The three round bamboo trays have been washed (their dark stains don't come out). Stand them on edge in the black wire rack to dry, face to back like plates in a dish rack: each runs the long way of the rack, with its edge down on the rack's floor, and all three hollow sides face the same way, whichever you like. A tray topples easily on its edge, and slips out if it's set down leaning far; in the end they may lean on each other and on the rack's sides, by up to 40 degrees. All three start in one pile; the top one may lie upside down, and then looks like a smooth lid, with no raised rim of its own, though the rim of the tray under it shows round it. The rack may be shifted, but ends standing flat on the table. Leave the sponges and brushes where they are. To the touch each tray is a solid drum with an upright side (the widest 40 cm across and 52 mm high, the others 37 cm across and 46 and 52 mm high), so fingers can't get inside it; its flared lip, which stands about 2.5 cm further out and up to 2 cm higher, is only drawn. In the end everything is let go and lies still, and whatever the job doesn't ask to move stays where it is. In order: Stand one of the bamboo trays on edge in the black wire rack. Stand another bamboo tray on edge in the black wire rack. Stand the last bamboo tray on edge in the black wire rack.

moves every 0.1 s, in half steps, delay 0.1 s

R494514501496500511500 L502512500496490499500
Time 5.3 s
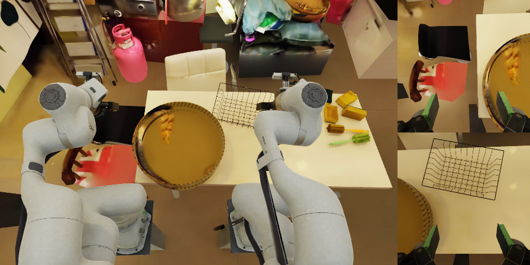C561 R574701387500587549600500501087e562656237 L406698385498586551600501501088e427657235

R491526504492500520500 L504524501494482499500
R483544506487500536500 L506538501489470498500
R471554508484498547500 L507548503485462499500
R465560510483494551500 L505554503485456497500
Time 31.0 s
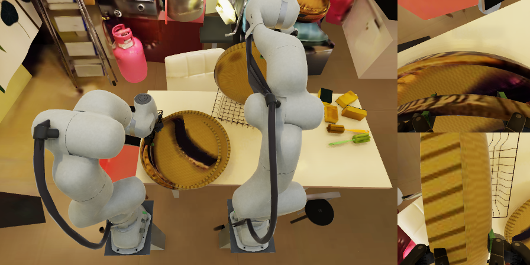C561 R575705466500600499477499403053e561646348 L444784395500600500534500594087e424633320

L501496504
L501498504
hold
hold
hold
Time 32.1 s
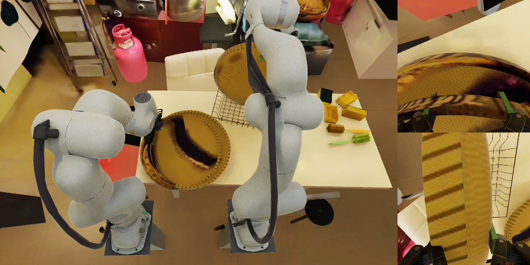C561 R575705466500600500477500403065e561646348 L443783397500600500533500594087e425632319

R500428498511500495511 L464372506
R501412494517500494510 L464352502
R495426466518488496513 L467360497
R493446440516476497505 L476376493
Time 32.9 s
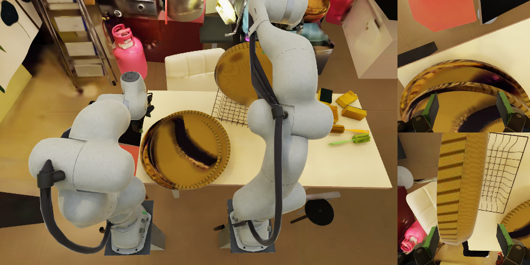C561 R573688461498599513494513401088e561638335 L434757400496600500533502594087e433630298

R484558381513444495500 L514492489500504492500
R482562381514442497500 L514492489500504492500
R479566386516442498500 L512492489501502494500
R478566390518442500500 L506492490
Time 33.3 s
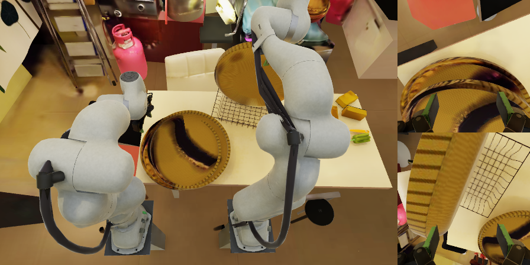C561 R570693449493598517521519404088e564632318 L435756400499600499534501594087e433630298

R477570395521444502500 L502492491
R471570398521444503500e527492373 L499494494
R465572399523444509500e526498379 L497498495
R462572402523446513500
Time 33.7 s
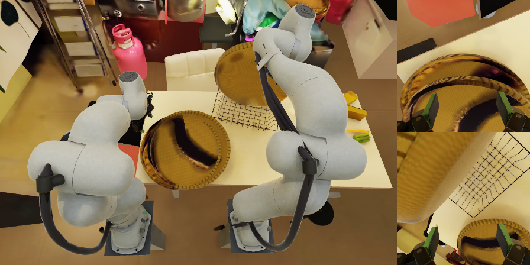C561 R568702438486596523546527415088e568629305 L436755399500600500534500594087e433630296

R462574404524448515500
R463574406524448515500
R461576406525450519500 L501502504
R455578410525452521500 L501502504
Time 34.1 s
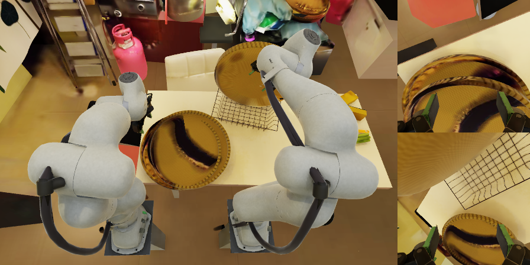C561 R565711428472592526564538433088e571630295 L436755398499600500534501594087e434630295

R449578411526454525500 L501502504
R447578411525454527500 L501502504
R446576412523458528500 L501502504
R444576414523460530500 L501502504
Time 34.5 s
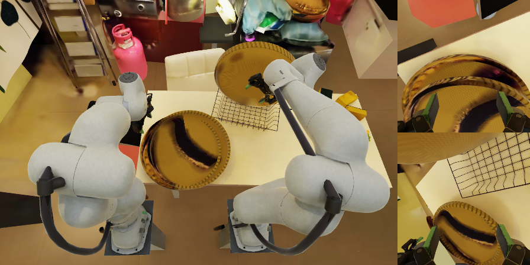C561 R561722419455585526571552453088e577631289 L436755398499600500534501594087e434630295

R442574417521464530500 L501502504
R441574417520466533500 L501502504
R441574417518468533500 L501502504
R439574417516470533500 L501502504
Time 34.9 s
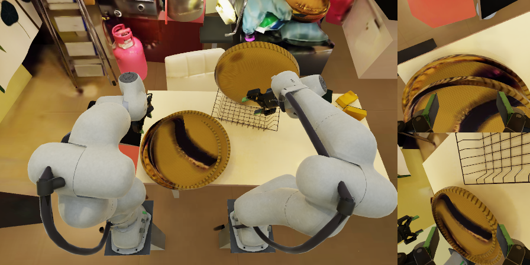C561 R557733410438575524569566471088e583632288 L436755398499600500534501594087e434630295

R438574415514472536500 L501502504
R441576417512474536500 L501502504
R443580418510476535500 L501502504
R448588421507478531500 L501502504
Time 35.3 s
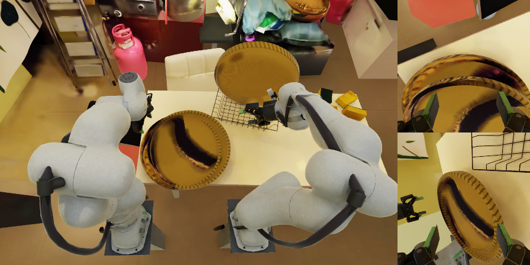C561 R550743399420557520556582487088e589634293 L436755398499600500534500594087e434630295

R454596424504478528500 L501502504
R457604426502478526500
R463610426499480523500e520518625
R470614431500480520500e596554591
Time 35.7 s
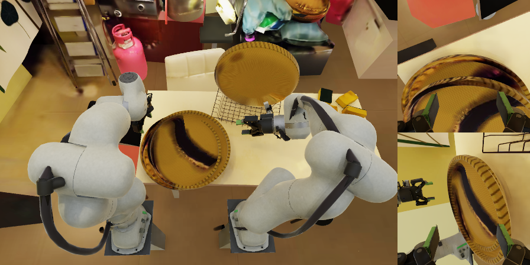C561 R546753391410541516541591494088e591635304 L436756398499600500534500594087e434630295

R471612433501480524500e663594560
R465612428500480535500e708632542
R459612427498480539500e726658530
R450602441498482546500
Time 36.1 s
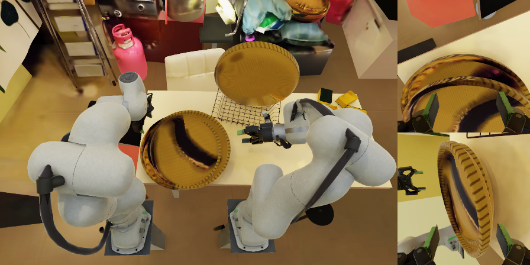C561 R550767384408538508538592498088e601642313 L436756399500600500534500594087e434630296

R444584461499486543500
R447568475502488534500
R433550482503488522500
R416536484503488514500
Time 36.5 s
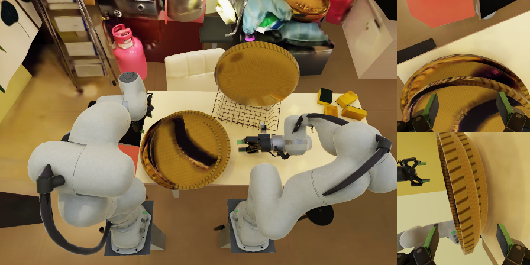C561 R547778381403521507521598498088e621658317 L436756399500600500534500594087e434630296

R422522481501488506500
R417514476500486502500
R421510475502488502500
R419506475500490502500e522534505
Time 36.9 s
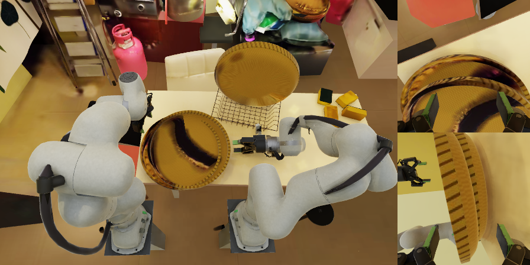C561 R542780382402520505520598498088e626664320 L436756399500600500534500594087e434630296

R424502474501492504500e522532499
R424500474501494506500
R428498473499496506500
R428498473499496504500
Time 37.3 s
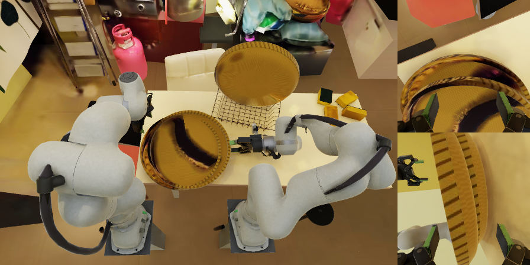C561 R539781382402521504521598499088e626665321 L436756399500600500534500594087e434630296

R426496473499496504500
R426494473499494504500
R427492475499496506500
R431492476499496506500
